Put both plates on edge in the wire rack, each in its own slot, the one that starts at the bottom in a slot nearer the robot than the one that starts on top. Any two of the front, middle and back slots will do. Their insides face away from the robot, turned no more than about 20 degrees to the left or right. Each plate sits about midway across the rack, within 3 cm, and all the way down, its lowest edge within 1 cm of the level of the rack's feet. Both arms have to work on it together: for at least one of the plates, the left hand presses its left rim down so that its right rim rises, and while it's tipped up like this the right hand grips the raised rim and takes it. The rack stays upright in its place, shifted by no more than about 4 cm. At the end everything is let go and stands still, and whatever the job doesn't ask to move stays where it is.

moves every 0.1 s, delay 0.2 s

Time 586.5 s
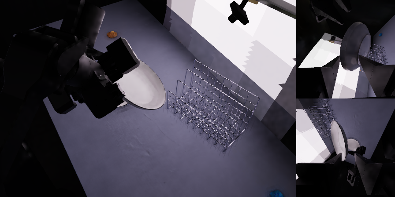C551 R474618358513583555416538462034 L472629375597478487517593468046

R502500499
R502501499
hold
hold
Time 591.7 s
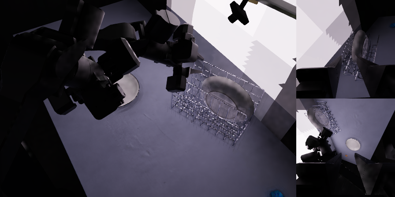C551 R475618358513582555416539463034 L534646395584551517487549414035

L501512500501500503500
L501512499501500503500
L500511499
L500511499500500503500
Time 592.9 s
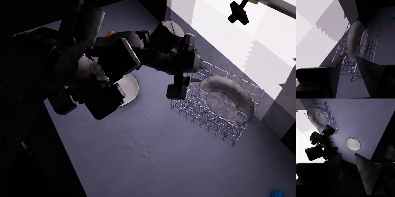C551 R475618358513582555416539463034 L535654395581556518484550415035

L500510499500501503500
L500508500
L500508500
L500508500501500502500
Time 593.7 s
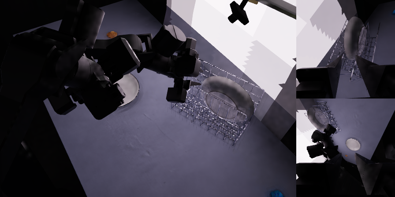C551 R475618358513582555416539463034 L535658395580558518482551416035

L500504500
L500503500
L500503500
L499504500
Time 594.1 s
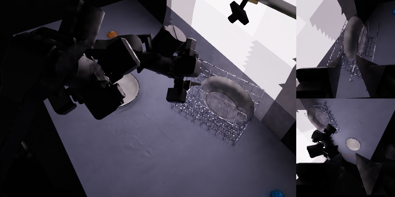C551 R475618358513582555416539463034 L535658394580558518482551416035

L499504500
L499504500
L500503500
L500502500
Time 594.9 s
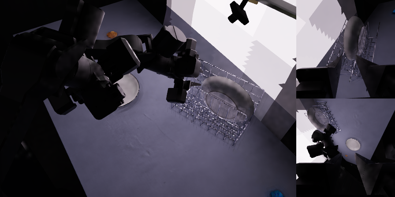C551 R475618358513582555416539463034 L535658394579558518482551416035

L500502501
L500502501
hold
hold
L500503500
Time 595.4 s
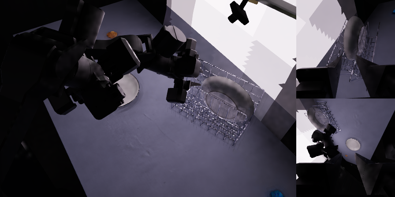C551 R475618358513582555416539463034 L535658394579558518482551416035

L500503500
hold
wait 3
R500500500500500500467 L496496499
R500500500500500500467 L493490498
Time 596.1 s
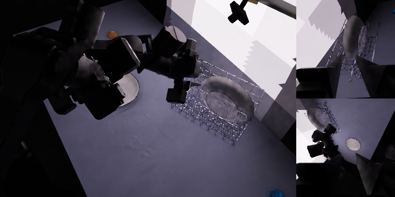C551 R475618358513582555416539463034 L535658394579558518482551416035

R500500500500500500481 L494491498
L494490500
L492490499
L492490500
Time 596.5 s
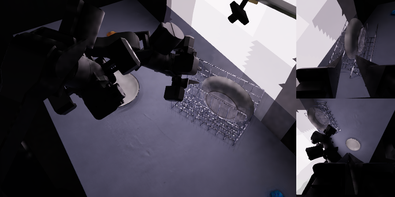C551 R475618358513582555416539463000 L533655394579558518482551416035

L493491504500499500464
L493492509500498500464
L493491511500498500479
L493491510
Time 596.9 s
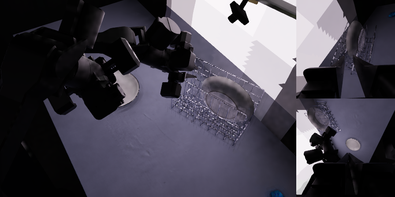C551 R475618358513582555416539463000 L530651395579558519482551416010

L493493510500498500500
L493492510
L492494511500497500500
L493494511
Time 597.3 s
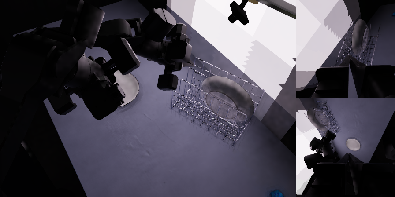C551 R475618358513582555416539463000 L528648399579558521485551416000

L493493511500498500500
L493493510500498500500
L494493508
L494494508500498500500
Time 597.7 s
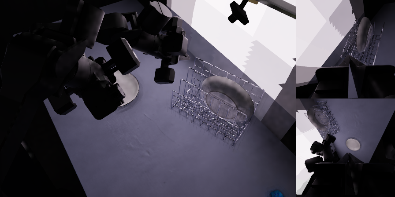C551 R475618358513582555416539463000 L525645404578558524487552415000

L493495508
L493493509500498500500
L494494509
L494494508500498500500
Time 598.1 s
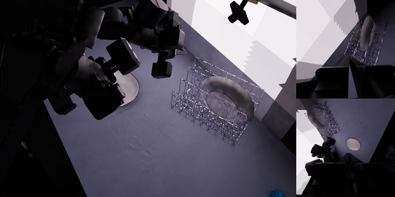C551 R475618358513582555416539463000 L522643407577558526490552415000

L494494506
L495496506500498500500
L496497505
L496496506
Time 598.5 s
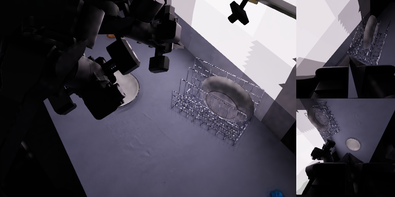C551 R475618358513582555416539463000 L520640410577558527491552415000

L498497503
L497497503500499499500
L497497503
L497499503
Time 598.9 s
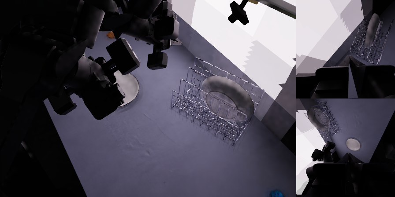C551 R475618358513582555416539463000 L519640412576558528493551415000

L498498503500499500500
L497497503
L497498503
L497498503
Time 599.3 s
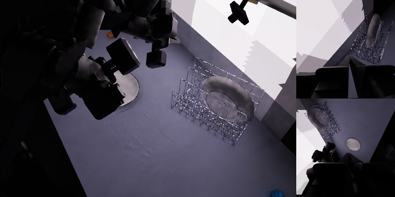C551 R475618358513582555416539463000 L518639413576558529493552415000

L498499502500499500500
L497497503
L497497503
L497498503
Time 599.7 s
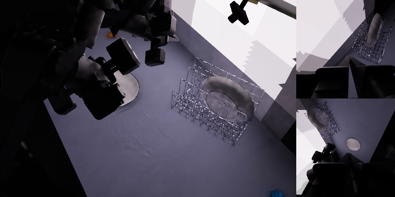C551 R475618358513582555416539463000 L517638414576558530494552415000

L497498503500499500500
L498499502
L499498501
hold
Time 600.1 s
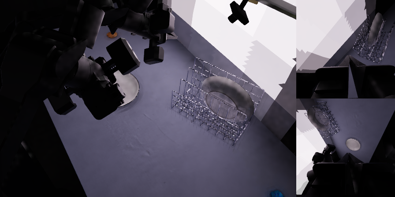C551 R475618358513582555416539463000 L516637416576558531495552415000

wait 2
R502501502500499499500
R508502507500498497500
R517504513500497494500
R526507520501495491500
R535508525501494488500
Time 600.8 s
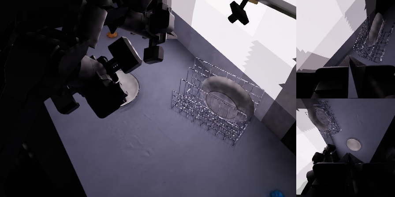C551 R477618360514582556417541461000 L516637416576558531495552415000

R543510528501493485500
R550513530500492482500
R556516529499492480500
R562518526498492478500
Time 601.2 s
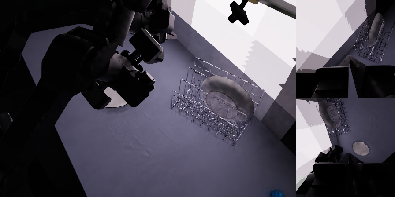C551 R491622370523578559429555455000 L516637416576558531495552415000

R566521522497492476500
R568523518496492475500
R569525512495493475500
R569525506494495475500
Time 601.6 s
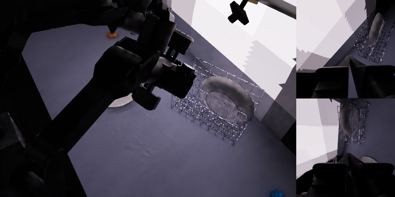C551 R516631380538570561455572446000 L516637416576558531495552415000

R566525501492496475500
R563525496491497476500
R558524492491497477500
R552523489491498479500
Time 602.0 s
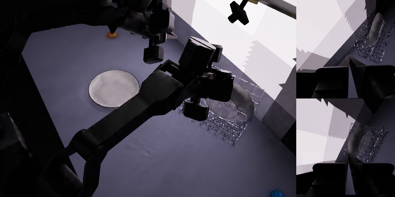C551 R543642382555559560486577438000 L516637416576558531495552415000

R546522487491499482500
R538519486492499484500
R530516487493500487500
R521511490495500491500
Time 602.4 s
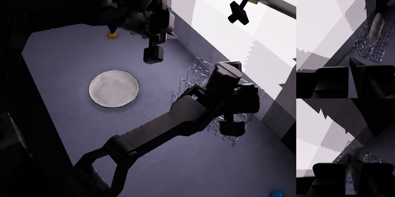C551 R563652377568548556508570429000 L516637416576558531495552415000

R512506494497500495500
R504503498
hold
hold
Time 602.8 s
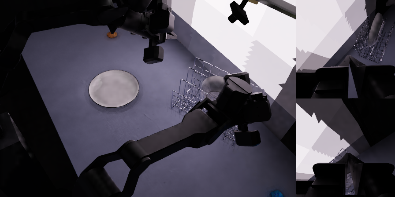C551 R571656374573544553516564425000 L516637416576558531495552415000

hold
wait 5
R501500502
R502501503
R502499504
